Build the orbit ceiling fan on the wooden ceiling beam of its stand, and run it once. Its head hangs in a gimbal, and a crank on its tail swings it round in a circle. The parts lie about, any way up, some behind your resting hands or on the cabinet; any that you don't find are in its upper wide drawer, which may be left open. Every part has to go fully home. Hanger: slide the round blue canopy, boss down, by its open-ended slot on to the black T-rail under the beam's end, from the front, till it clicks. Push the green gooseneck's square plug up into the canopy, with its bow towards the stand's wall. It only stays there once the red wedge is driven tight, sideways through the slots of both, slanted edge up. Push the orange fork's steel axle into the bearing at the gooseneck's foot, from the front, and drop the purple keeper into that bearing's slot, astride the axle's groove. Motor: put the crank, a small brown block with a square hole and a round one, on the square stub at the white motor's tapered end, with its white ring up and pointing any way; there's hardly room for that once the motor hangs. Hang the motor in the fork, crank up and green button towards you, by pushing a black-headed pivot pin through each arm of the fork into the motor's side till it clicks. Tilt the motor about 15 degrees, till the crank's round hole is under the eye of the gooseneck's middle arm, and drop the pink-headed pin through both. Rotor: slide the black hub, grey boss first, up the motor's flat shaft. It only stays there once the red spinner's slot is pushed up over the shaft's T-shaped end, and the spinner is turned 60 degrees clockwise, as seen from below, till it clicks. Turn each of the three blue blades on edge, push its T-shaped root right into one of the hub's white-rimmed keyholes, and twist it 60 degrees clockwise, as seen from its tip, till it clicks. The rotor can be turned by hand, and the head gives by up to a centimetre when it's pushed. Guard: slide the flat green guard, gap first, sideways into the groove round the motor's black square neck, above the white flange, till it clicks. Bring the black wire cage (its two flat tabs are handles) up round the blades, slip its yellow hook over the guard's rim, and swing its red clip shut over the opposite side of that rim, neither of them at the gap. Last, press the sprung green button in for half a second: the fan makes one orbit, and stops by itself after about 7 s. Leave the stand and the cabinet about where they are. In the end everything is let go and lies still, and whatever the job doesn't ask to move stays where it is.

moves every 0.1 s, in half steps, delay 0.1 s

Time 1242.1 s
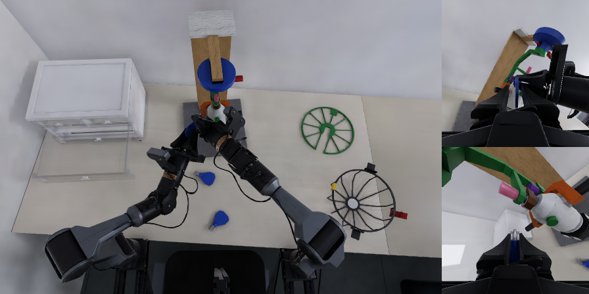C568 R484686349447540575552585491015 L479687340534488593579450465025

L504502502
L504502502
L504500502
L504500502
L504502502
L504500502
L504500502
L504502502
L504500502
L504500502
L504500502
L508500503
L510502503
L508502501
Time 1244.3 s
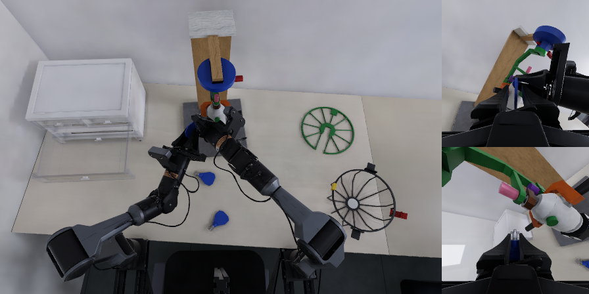C568 R484686349447540575552585491015 L480687341534488593579449465025

L502502500500500500476
L500500500500500500476
L500500498500500500491
hold
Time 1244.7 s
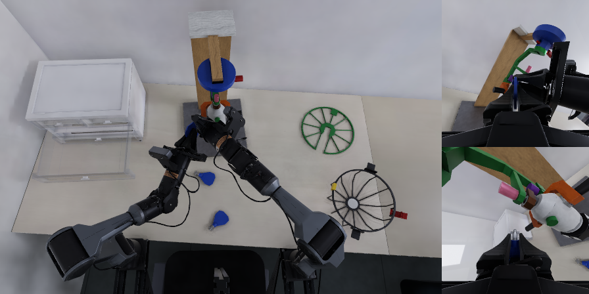C568 R484686349447540575552585491015 L481687341535488593579450464004

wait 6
R500500500500500500518
R500500500500500500518
R500500500500500500513
hold
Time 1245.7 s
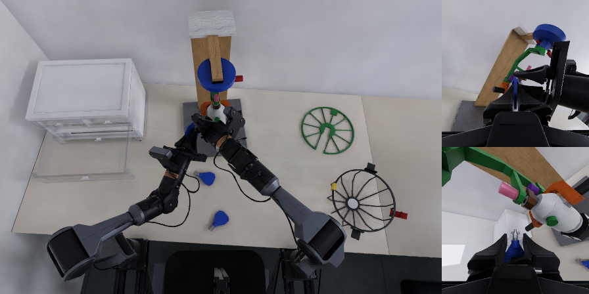C568 R484686349447540575552585491030 L481687341535488593579450465004

hold
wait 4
R503496492
R507492482
R516486469
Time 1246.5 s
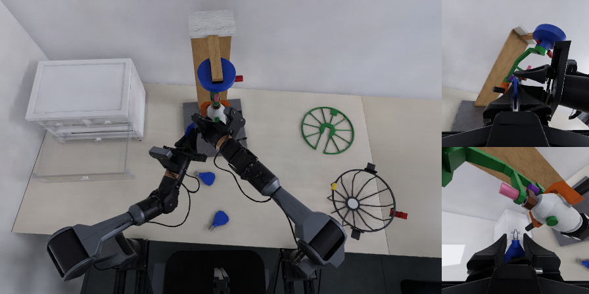C568 R484686349447540575552585491031 L481687341535488593579450465004

R523484458
R539486457500502494500
R552490461499502490500
R568500474501504484500 L504522496497504510498
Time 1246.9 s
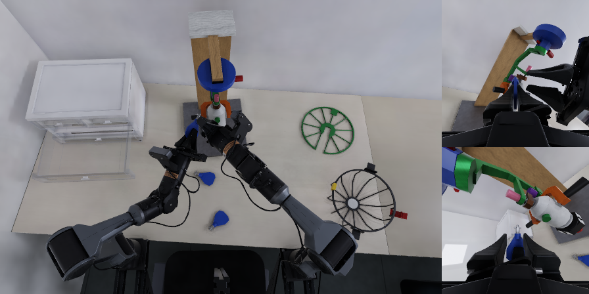C568 R489681343447538575551586492031 L481687341535488593579450465004

R581508485504504476500 L507544492495510522498
R576514495502506476500 L509550491496510524498
R578518497502506474500 L511554487494512526498
R582520497502506472500 L511554485494512526498
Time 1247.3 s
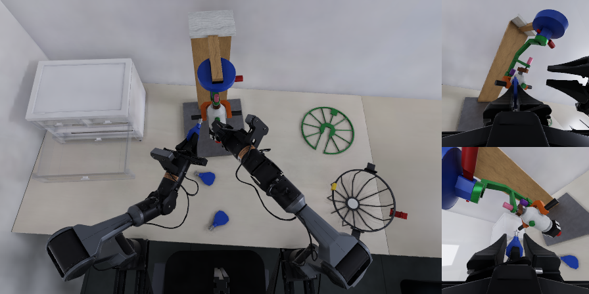C568 R502680341453541578560580495031 L482693339540494592582456462004

R590522498504506470500 L511560485494514528498
R564520498502504476500 L507542490495510522498
R564522494500504476500 L505544488495510522498
R571524490500504474500 L503550486496512524498
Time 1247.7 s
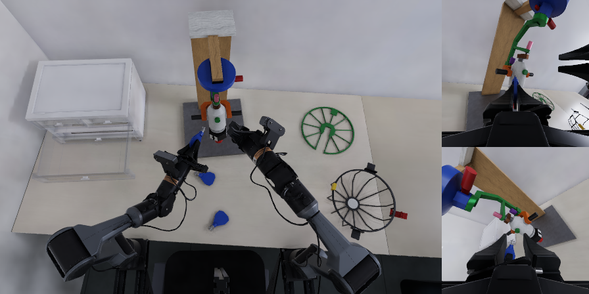C568 R514681340460543581570572496031 L483701337546503589584465458004

R585526487500504468500 L503558482494512526498
R562522490499502476500 L503542486495510520498
R561524486499502476500 L503538490495508516498
R569528480498502472500 L503538492495508518498
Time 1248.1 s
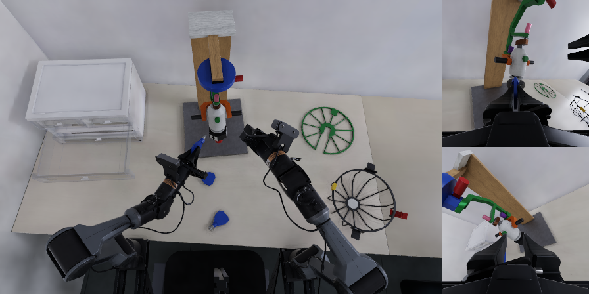C568 R526683339467546582578562497031 L483708334550510586585473454004

R583532475498502468500 L503544492495508518498
R561526482499502476500 L504536494495506516498
R559528478497502476500 L504534500497506514498
R564530472496500472500 L506532506497506512498
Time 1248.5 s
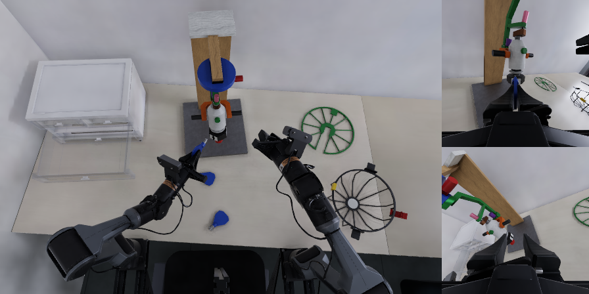C568 R537685335474549583586551497031 L483712333552515584584478451004

R576534465496500466500 L508534507495506512498
R554528473494500474500 L506528506495504508498
R552532469493500476500 L509522509496502506498
R560536462492500472500 L511516517
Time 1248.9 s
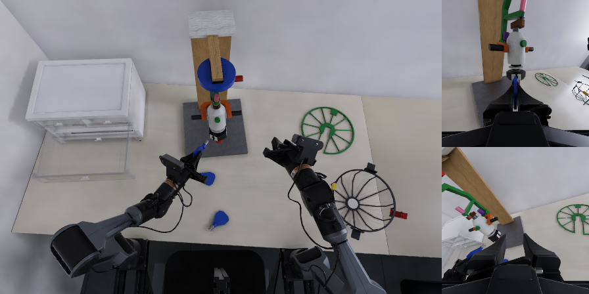C568 R546688331481552584592539497031 L484716333554518582584482449004

R569542456492500468500 L513512521
R548534467493498476500 L511502519
R546536463493498476500 L509498513
R549538457492496474500 L507496510
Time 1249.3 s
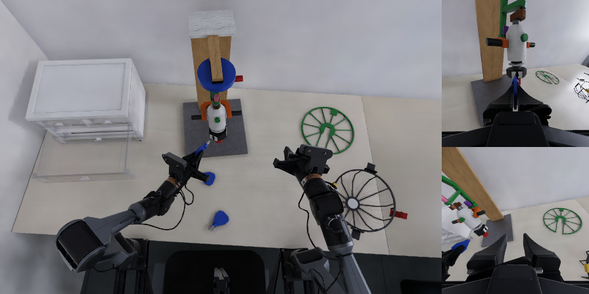C568 R556692325488555583597525497031 L485718335554520582584483449004

R553542453490496473500 L504496508
R538536464491496477500 L504496506
R528534466491496481500 L504496506
R524532468491498483500 L504496506
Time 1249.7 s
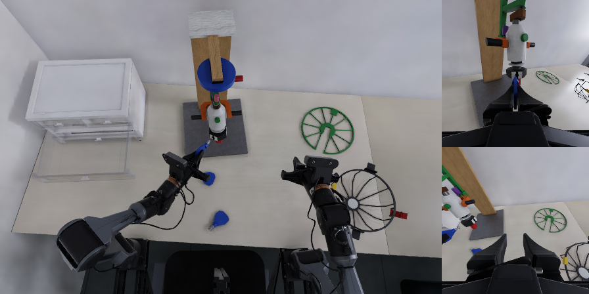C568 R563696319494557582599512499031 L486718335554520582584483449004

R524530470491498485500 L502496508
R522528473491498487500 L502496508
R519526477491498489500 L502496506
R513524481492498493500 L502496504
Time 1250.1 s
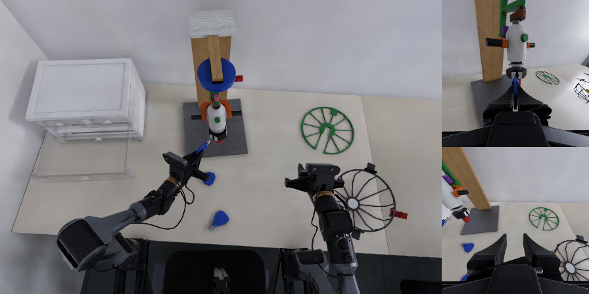C568 R568699314498559581600503500031 L486718336554520582584483449004

R511522483492498493500 L502498504
R511520483492500493500 L502498504
R511520483494500494500 L502498504
R509520485494500494500 L502498504
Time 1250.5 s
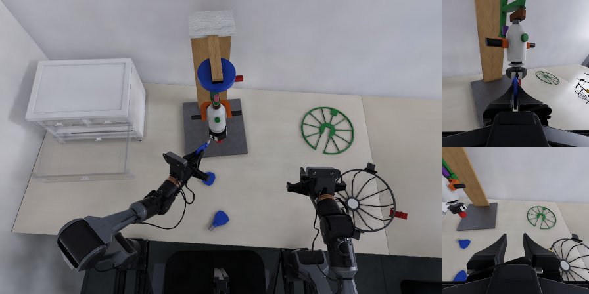C568 R569701312500560580600500501031 L486718336554520582584483449004

R507518490494500496500 L502496504
R503514492494500498500 L500496504
R502512494494500500500 L500496504
R500512494494500500500 L500498502
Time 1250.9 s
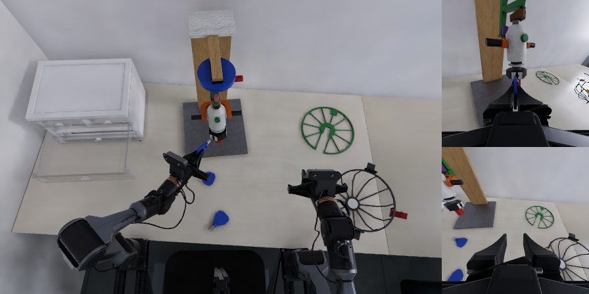C568 R570701311501560580600497501031 L486718336554520582584482449004

R500512496494500500500
R500512496494500500500
R500512496494500500500
R500512496494500500500
R500512496494500500500
R500512496
R500512496494500500500
R500512496494500500500
R500512496494500500500
R500512496494500502500 L506500502500498498498
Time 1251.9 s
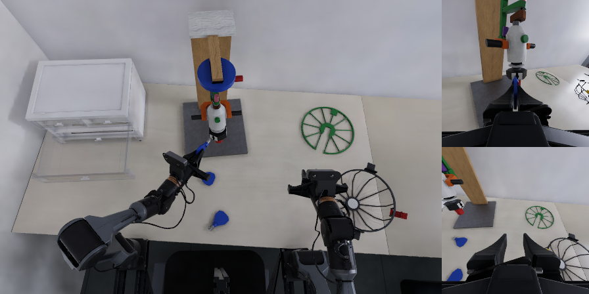C568 R570701311501560580600497501031 L486718336553520582584482449004

R500512496494500502500 L512500503
R500510496 L516502503498498496498
R500508496 L514502501
R500508496 L508502500
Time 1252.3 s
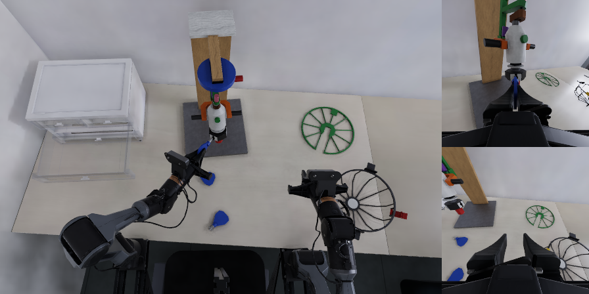C568 R570702311500561579600498502031 L488718337553519582584481450004

R500508496 L504500500
R500508498
R500508498
R500508498
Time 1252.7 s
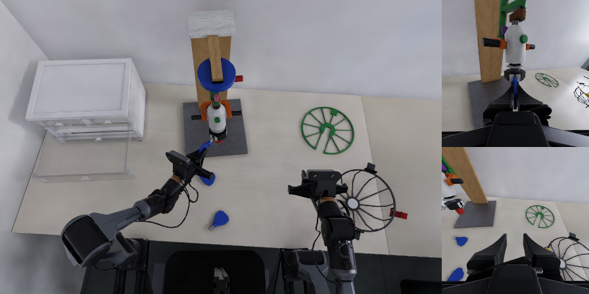C568 R570702311500561579600498502031 L488718337553519583584479451004

R500508498
R500508498
R500508496
R500506498
R500508498
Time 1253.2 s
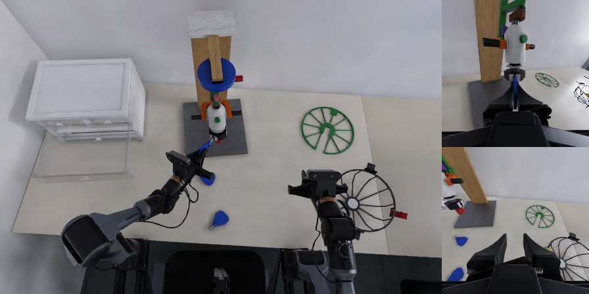C568 R570702311500561579600498502031 L488718337553519583585480451004

R500506498
R500506498
R500506498
R500506498 L500502500
R500506498 L500502498
R500506498 L500502498
R500506498
R500506498
R500506498
R500504498
hold
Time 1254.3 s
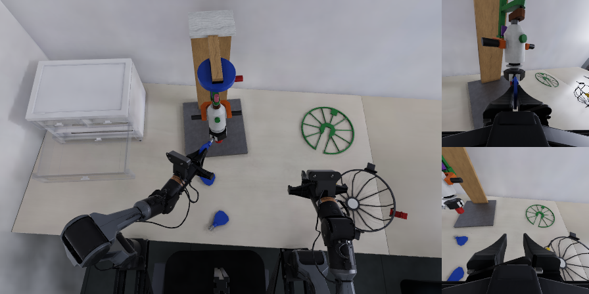C568 R570702311500561579600498502031 L489718337553519583584480450004

hold
L500502506
L503502514500498500498
L505502518
L507498520502498496498
L507496520503498492498
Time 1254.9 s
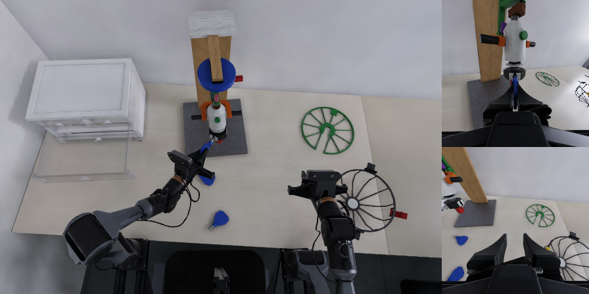C568 R570702311500562579600498502031 L489719338553520583585480451004

L507496520503498490498
L509496519506498494498
L509494519508500498498
L511494519510500503498
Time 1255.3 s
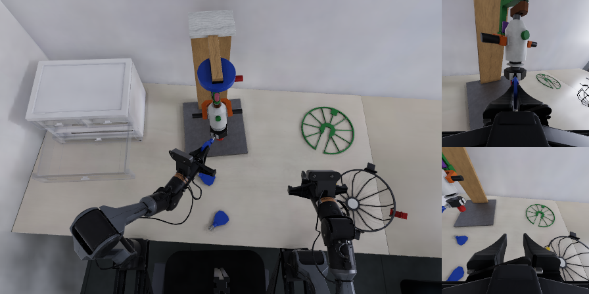C568 R570702311500562579600498502031 L490720340552518584585479452004

L511494519512502505498
L509494517510502505498
L507492516508500503498
L505492516
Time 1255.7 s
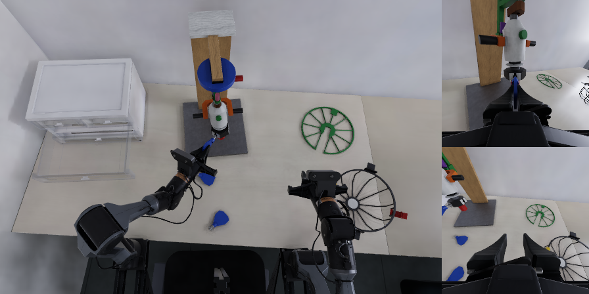C568 R570702311500562579600498502031 L491720341552516584585483450004

L505492516
L505492514
L505492514
L505492514
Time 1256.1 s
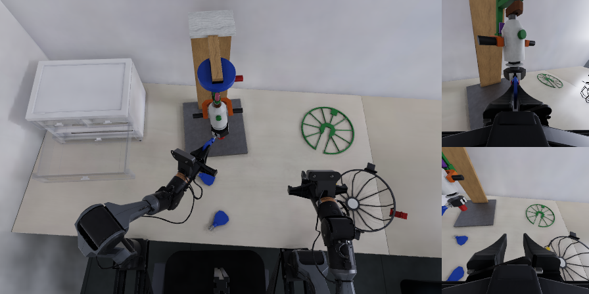C568 R570702311500562579600498502031 L491720341552515584585485450004

L505492514
L505492514
L505492514
L505492514
L505492514
L505492514
L502490506498500496498
L500490498494500496498
L498490494490500497498
L495488490488500497498
L494488492492500497498
L494488494494500496498
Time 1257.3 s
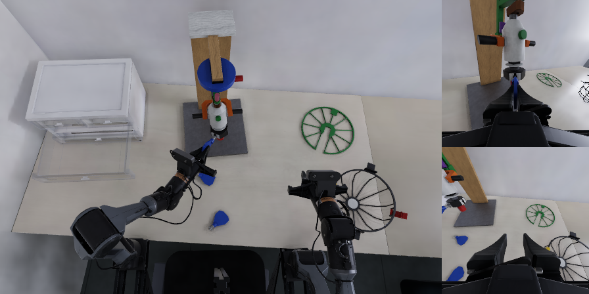C568 R570702311500562579600498502031 L490720340552519583585482450004

L496490502496498494498
L499490508496498492498
L503492514498498494498
L507492516500498498498
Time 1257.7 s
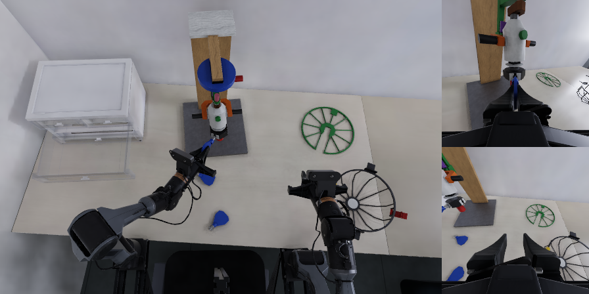C568 R570702311500562579600498502031 L491719340553519583585480451004

L507494518502500504498
L507498520504500508498
L505500516504500506498
L503498510
